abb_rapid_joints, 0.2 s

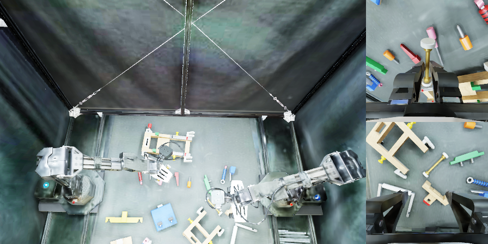R joints 14 -21 34 0 64 16, -76 -194 175, -5 20 -98, 100 -1 -6, 61. L joints 10 3 31 8 37 -53, 76 90 78, 13 -30 -95, 56 81 -18, 6. Camera -215 28 1236, 44 -2 -90, 1 -100 3
T_ROB_R: MoveAbsJ [14.3,-21.2,34.0,0.3,63.9,16.2], vmax, fine, tool0;
T_ROB_R: g_MoveTo 61.2;
T_ROB_L: MoveAbsJ [9.7,3.5,31.1,7.8,37.4,-53.0], vmax, fine, tool0;
T_ROB_L: g_MoveTo 5.6;

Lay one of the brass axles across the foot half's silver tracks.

T_ROB_R: MoveAbsJ [14.9,-21.5,32.9,0.3,65.6,16.7], vmax, fine, tool0;
T_ROB_L: MoveAbsJ [14.3,6.2,26.6,6.6,37.6,-55.2], vmax, fine, tool0;
T_ROB_L: g_MoveTo 0.0;
